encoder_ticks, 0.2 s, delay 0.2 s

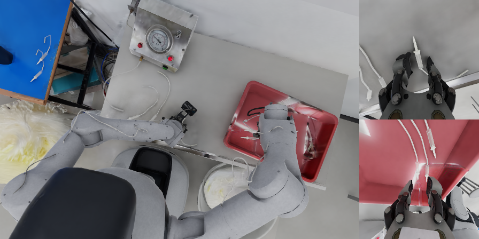R joints 42 -61 -97 -80 131 43 11, 397 -484 91, -10 -17 -98, -98 -16 13, 36. L joints 34 -92 -7 -80 42 50 -70, 345 -119 12, 27 -14 -95, -47 -88 -1, 36. Camera 289 -120 1092, 6 1 -100, 25 -97 0
2529,1351,950,1138,3544,2532,2168,36,2435,1000,1966,1137,2527,2621,1254,36

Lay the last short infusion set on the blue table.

2598,1315,918,1100,3552,2547,2191,36,2444,998,1955,1137,2540,2618,1248,36
